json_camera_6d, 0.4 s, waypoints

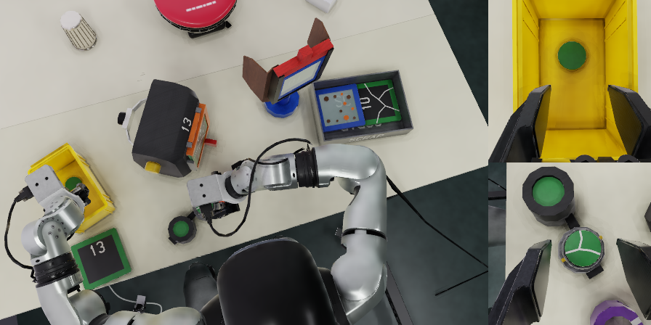R -81 84 883, -62 37 69, -28 -93 24, 51. L -357 67 878, -28 -21 94, 82 -56 12, 47. Camera 955, 0 -24 -97
{"right": {"position": [-0.081, 0.084, 0.883], "rotation": [-0.734, 0.042, -0.677, -0.276, -0.930, 0.243], "gripper": 0.051}, "left": {"position": [-0.357, 0.067, 0.878], "rotation": [-0.497, -0.801, -0.334, 0.821, -0.559, 0.120], "gripper": 0.047}}

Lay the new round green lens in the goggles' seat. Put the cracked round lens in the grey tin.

{"right": {"position": [-0.081, 0.090, 0.915], "rotation": [-0.740, 0.055, -0.670, -0.277, -0.933, 0.230], "gripper": 0.050}, "left": {"position": [-0.377, 0.057, 0.935], "rotation": [-0.501, -0.800, -0.330, 0.815, -0.564, 0.131], "gripper": 0.045}}
